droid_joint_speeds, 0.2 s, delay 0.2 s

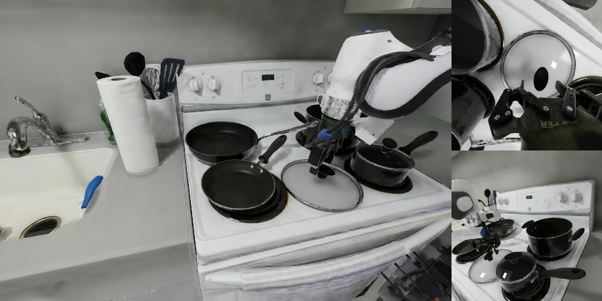R joints 15 -1 -2 -139 -1 140 1, 477 112 46, 2 0 -100, -20 98 -1, 81. Camera 200 584 400, 74 -40 -53, -48 -88 0

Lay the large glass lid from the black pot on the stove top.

[0.00, -0.17, 0.00, 0.12, -0.01, -0.28, 0.00, 0.00]
